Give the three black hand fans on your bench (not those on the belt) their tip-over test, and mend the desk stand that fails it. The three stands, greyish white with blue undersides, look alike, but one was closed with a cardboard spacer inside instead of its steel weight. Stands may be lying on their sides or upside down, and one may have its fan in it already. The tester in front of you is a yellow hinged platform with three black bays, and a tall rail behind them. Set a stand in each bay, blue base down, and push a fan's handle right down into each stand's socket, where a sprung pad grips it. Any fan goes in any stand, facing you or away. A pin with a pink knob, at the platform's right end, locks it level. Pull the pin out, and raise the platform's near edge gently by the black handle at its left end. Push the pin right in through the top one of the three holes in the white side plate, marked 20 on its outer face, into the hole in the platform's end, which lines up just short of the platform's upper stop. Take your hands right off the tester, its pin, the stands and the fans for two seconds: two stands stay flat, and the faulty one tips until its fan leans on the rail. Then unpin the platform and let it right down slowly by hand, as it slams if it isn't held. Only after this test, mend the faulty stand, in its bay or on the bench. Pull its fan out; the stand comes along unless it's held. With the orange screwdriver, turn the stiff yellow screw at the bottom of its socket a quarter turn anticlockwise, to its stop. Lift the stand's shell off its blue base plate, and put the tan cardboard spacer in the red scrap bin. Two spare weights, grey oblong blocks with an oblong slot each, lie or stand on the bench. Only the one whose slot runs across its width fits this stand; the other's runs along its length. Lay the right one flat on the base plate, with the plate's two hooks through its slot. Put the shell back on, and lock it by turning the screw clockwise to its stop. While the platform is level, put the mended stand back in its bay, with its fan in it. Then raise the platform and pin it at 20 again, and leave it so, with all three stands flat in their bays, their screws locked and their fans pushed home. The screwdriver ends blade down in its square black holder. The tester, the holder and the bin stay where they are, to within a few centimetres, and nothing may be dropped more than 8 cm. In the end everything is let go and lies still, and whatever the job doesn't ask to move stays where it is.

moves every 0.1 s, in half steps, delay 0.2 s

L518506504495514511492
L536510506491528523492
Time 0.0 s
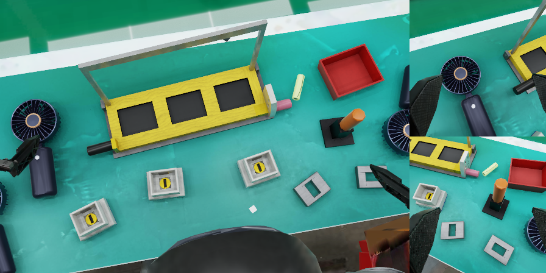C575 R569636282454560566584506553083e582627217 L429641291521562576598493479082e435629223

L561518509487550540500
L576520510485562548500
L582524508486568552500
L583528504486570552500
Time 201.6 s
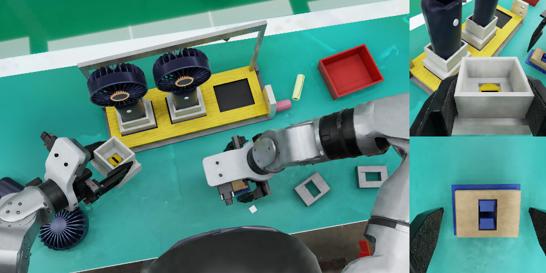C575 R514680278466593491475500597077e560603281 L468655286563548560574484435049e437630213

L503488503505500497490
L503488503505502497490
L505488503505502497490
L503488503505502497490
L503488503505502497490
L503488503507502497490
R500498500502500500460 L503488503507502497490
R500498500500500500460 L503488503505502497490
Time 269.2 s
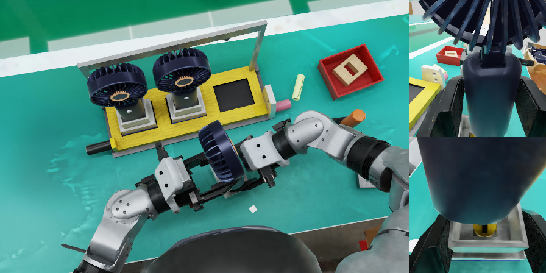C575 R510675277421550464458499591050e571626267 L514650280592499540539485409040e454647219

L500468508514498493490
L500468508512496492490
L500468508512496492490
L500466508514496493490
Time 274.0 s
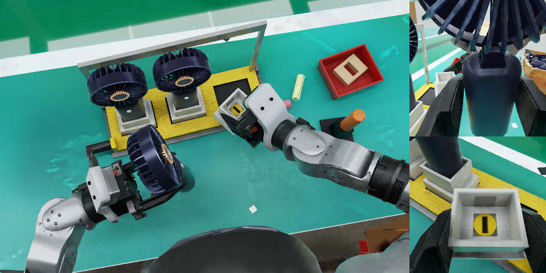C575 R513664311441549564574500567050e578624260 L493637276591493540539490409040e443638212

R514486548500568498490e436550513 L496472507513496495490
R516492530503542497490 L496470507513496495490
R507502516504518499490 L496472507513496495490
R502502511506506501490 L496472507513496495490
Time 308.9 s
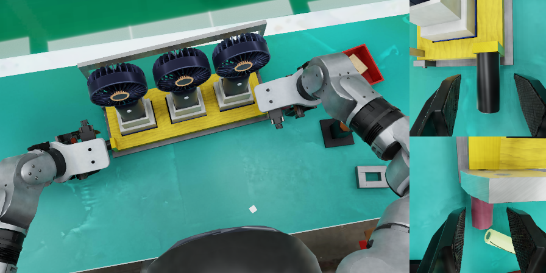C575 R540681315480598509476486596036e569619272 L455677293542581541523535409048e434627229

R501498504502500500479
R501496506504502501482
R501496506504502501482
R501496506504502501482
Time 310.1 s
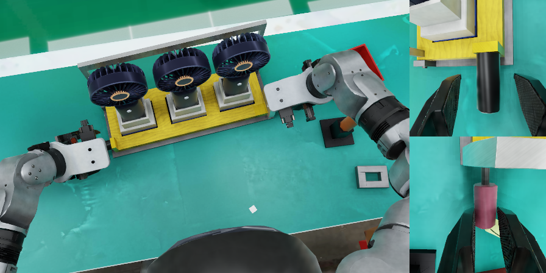C575 R545681316479597509475485596018e570619272 L455677293542581541523535409048e434627229

R496454501498500498490
R491452502
R490468500
R490484498
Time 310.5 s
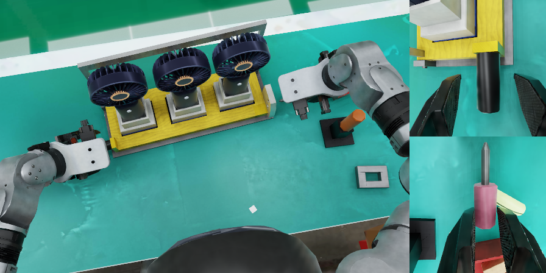C575 R550675318482598511476485596018e572616272 L455677293542581541523535409048e434627229

R488494497
R488494499
R486494499
R482494496
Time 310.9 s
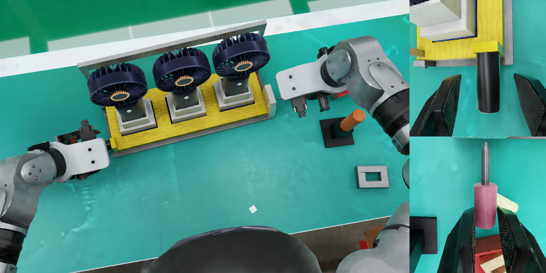C575 R548673318483598511476485596018e572615272 L455677293542581541523535409048e434627229

R480496496
R479498495
R486498497
R488498497
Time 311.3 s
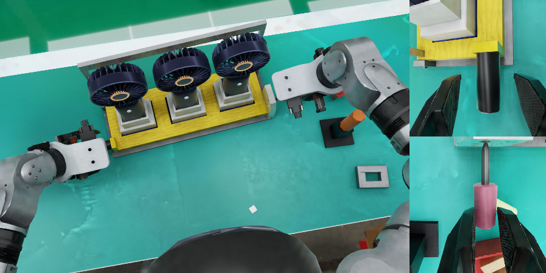C575 R547673317483598511476485596018e572615272 L455677293542581541523535409048e434627229

R494498501
R494498501
R494498501
R496498499
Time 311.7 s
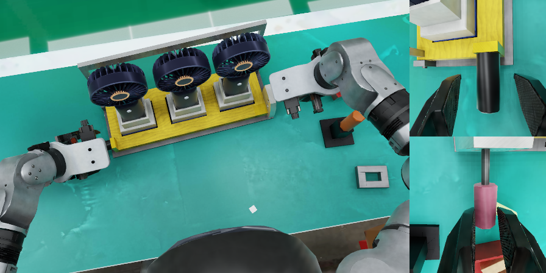C575 R546673317482598511476485596018e572615272 L455677293542581541523535409048e434627229

R494498499
R496498499
R496498499
R496498499
R496498499
R496498499
R496498499
R496498501
hold
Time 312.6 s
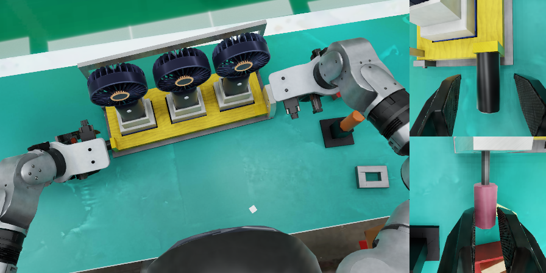C575 R545673317482598510477486596018e572615272 L455677293542581541523535409048e434627229

hold
L500500500500500500460
L500500502500500500460
L500500500500500500466
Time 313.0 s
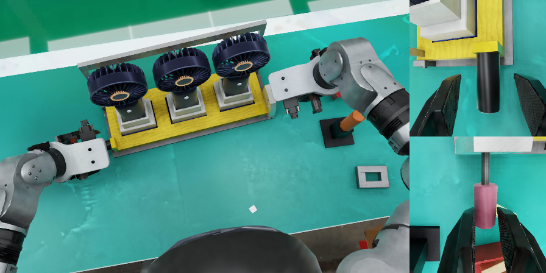C575 R545673317482598510476486596018e572615272 L455677293542581541523535409041e434627229

L500502498498500500481
L501492506502500498481
L503482513506502499481
L504474517507502497490
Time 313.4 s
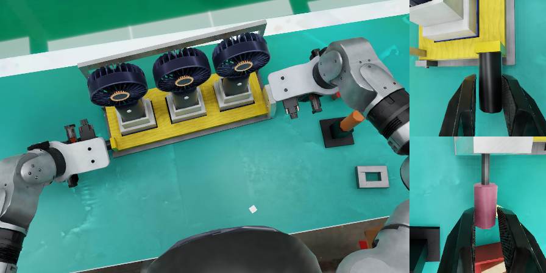C575 R545673317482598510477486596018e571615272 L455677293542581542523535409019e434627229

L503466523509502498490
L504464521503502497490
L504462521499502496490
L504462521495502493490
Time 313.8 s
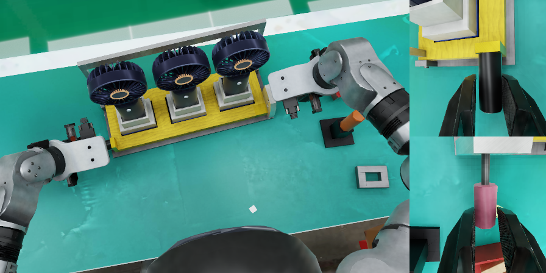C575 R545673317482598510477486596018e571615272 L455677293542582540523533408019e434627230

L502462521492502492490
L502464521492502492490
L502466519489502494490
L502468519489502494490
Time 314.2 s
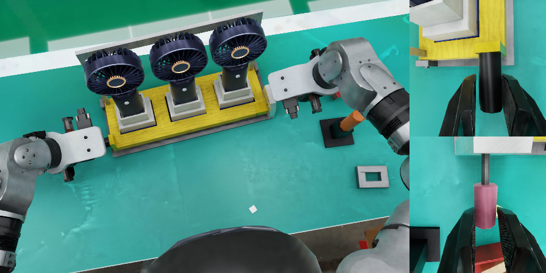C575 R545673317482598510477486596018e571615272 L455674294544584532523523406019e434626234

L502468519489500494490
L502470517489500494490
L502472517489500494490
L500474516492500492490
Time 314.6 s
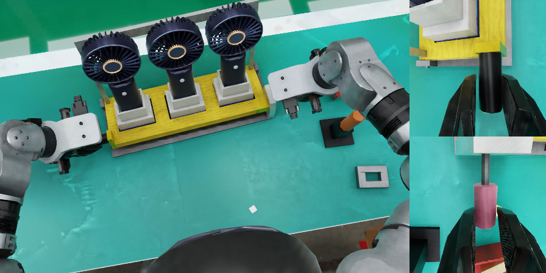C575 R545673317482598510476486596018e571615272 L454672295546586522524512404019e435625239

L501478515493500492490
L501478515495500495490
L501478515497500495490
R488500497 L501482513
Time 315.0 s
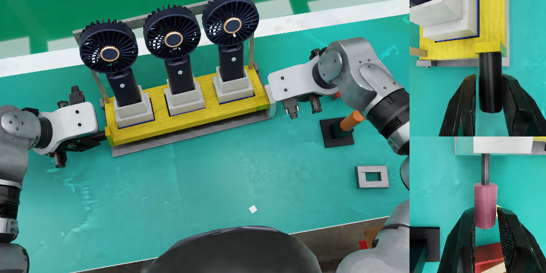C575 R545673317482598510476486596018e571615272 L454670295549586514524502403019e436624243

R477500495 L502484511
R473498492 L502486511506500499490e495482505
R473498494 L502486511506500499490e493480503
R475498494 L502488509506500499490
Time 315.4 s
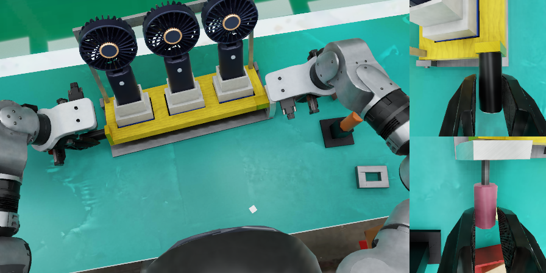C575 R543673316482598510477486596018e571615272 L454670296549586512524499403019e437623244

R471500494500494502490 L502488509507500497490
R472500496502492502490 L502488509507500497490
R472500496501490504490 L502488509507500497490
R478500497502490502490 L505490507
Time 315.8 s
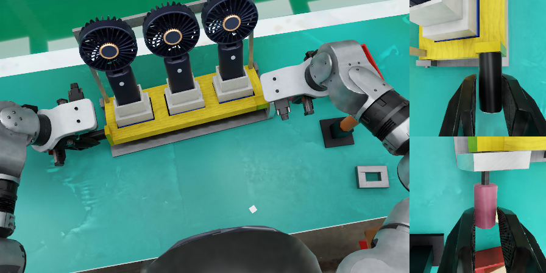C575 R542673316484598510480487597018e571615273 L454670296549586512524500403019e436622244

R492498498 L503490507
R494498499 L503490507
R494498499 L503492507502500498490
R497498497 L503496505
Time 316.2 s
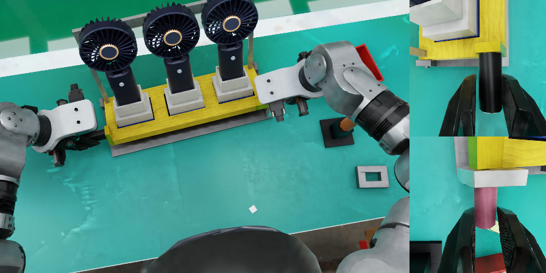C575 R539673316482598510477486596018e570615273 L454670296549586513524501403019e436622244

R497498497500498500490 L502498500e496488499
R496498499 Le496488499
hold
hold
L502498502
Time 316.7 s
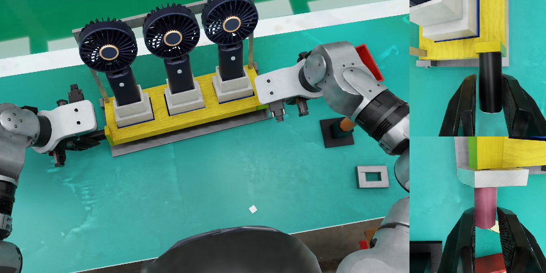C575 R540673316482598510477486596018e570615273 L454670295549586514524502403019e435621244

L502498502
hold
R496498499
hold
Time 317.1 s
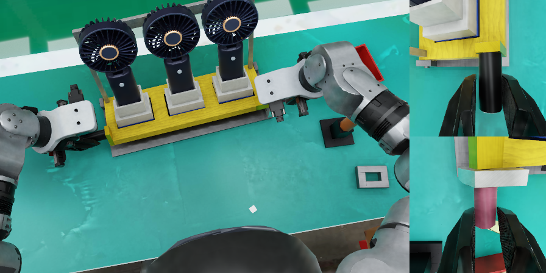C575 R540673316482598510477486596018e570615273 L454670295549586514524502403019e435620244

hold
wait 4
R496500499500500500518 L502498502500500500529
R498500500500500500518 L502498502500500500529
R500500500500500500514 L500500500500500502523
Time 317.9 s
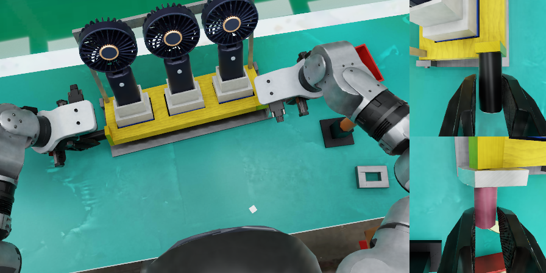C575 R539673316482598510476486596019e570615273 L454670296549586514524502403022e435620244

R512512492497504497500 L497504497500500502505
R514514491495504497500 L497504497
R514514493495504495500 L495504497
R516514493495506495500 L495504497
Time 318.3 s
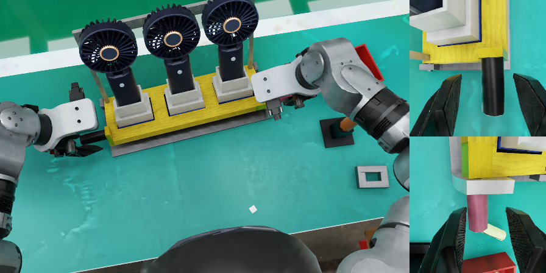C575 R537671317480597512474483595034e570615273 L455669296550585514524502403047e435620244

R518498492495506495500 L487488493
R523482489495506497500 L481474492
R523468489495506497500 L478462489
R521464488495506497500 L479458491
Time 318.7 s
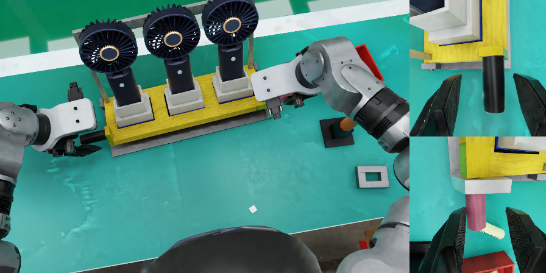C575 R537669317480597512475483595034e570614274 L454668296550585515524503403047e435620244

R519452486495506497500 L476446489
R522440484495506497500 L472434488
R519462488494506499500 L477454491
R515492489494504499500 L489480495
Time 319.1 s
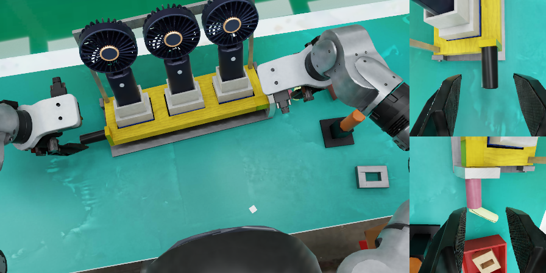C575 R539660316481597513475483595034e572610273 L450659295550586515524503403047e433616242

R512510490492506498500 L495498495
R514512491494506499500 L495500497
R516514493495506497500 L495502497
R514512493495506497500 L495502497
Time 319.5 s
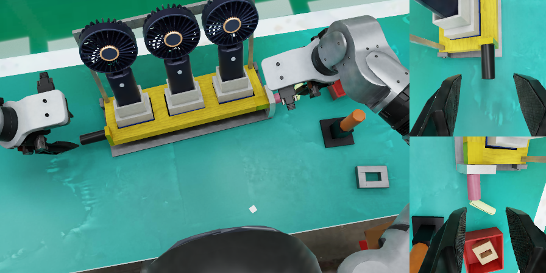C575 R539655316480597512475483595034e573607272 L449655294550585515523503403047e432613242

R516514493495506497500 L495502497
R516514493495506497500 L495502497
R515514495495506497500 L495502497
R515514495495506497500 L495502497
R515514495495506497500 L495502497
R514514493495506497500 L495502497
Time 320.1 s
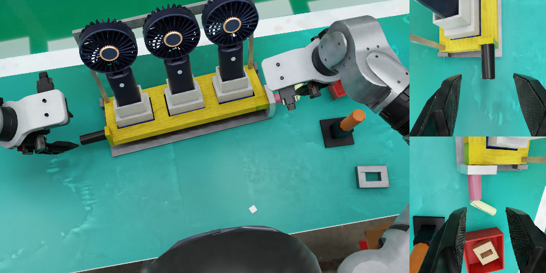C575 R539655316480597512474483595034e573607272 L449655294550585515524503403047e432613242

R514514493495506497500 L496502499
R513512495495506497500 L496502499
R513512495495504497500 L496502499
R511512494495504497500 L496502499
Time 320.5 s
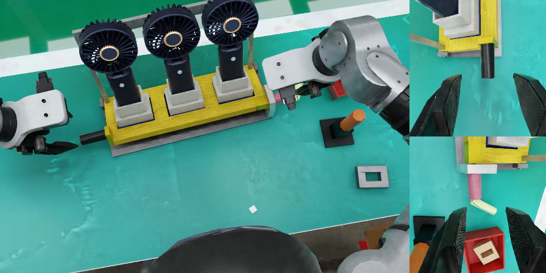C575 R540655316480597512475483595034e573607272 L449655294550585515524503403047e432613241

R510512494495504497500 L496502499
R510512494497504497500 L496502499
R510512494497504497500 L496502499
R511510494496504499500 L496502499
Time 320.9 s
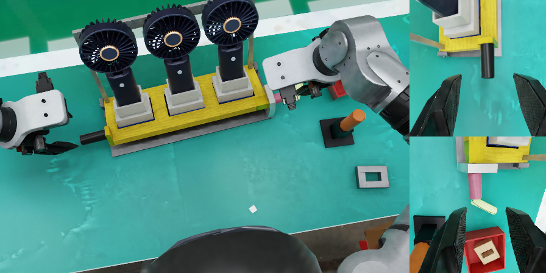C575 R540655316481597512475484596034e573607272 L449655294550585515524503403047e432613241

R511510494497504497500
R511510494497504497500
R511510496497504497500
R511510496496504499500
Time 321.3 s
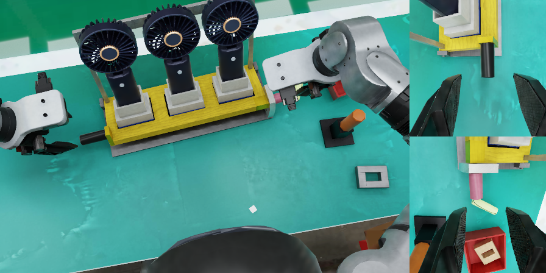C575 R540655315481597511475484596034e573607272 L448655294550585515524503403047e432613241

R511510496496504499500
R511510496497504497500
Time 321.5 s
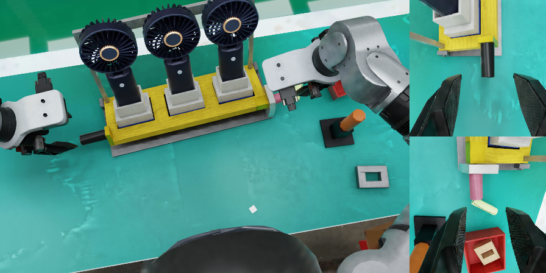C575 R540655315481597511475484595034e573607272 L448655294550585515524503403047e432613241

done
